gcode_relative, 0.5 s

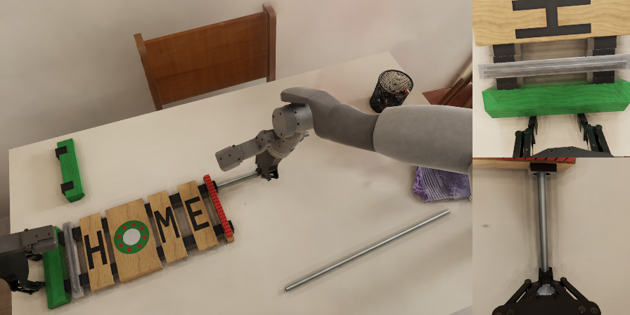R 529 -186 11, 17 17 -97, 98 3 17, 0. L 456 353 18, 4 -25 -97, -100 -3 -3, 55. Camera 121 20 811, 50 -18 -85, -33 -94 0

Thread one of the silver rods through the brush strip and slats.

T1 G91 G1 X-1.0 Y19.6 Z-0.6
T2 G91 G1 X0.0 Y0.0 Z0.0 A0.0 B0.0 C0.0 S55.7
